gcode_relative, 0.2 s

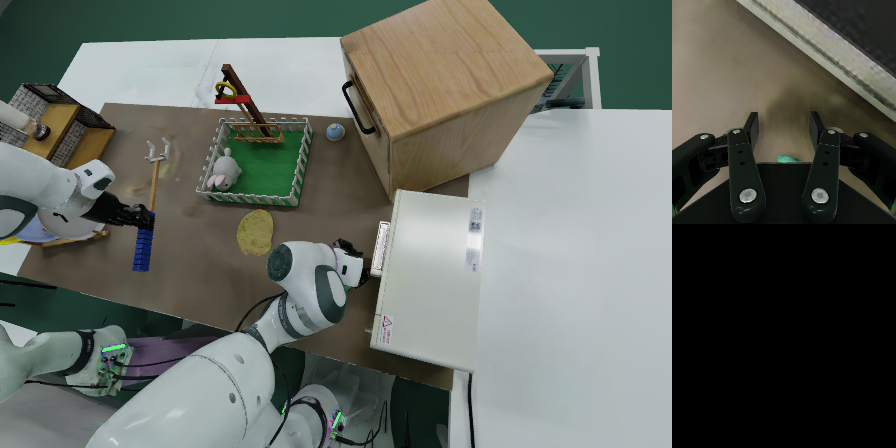R 438 -463 23, 25 -34 -91, -79 -61 1, 50. L 405 121 208, 1 1 -100, 29 -96 -1, 21. Camera 295 -561 810, 29 24 -93, 21 -96 -18

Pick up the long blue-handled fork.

T1 G91 G1 X-0.1 Y0.4 Z-2.6 A0.0 B0.0 C0.0 S49.6
T2 G91 G1 X4.8 Y16.1 Z2.8 A-0.1 B0.0 C-3.9 S0.0
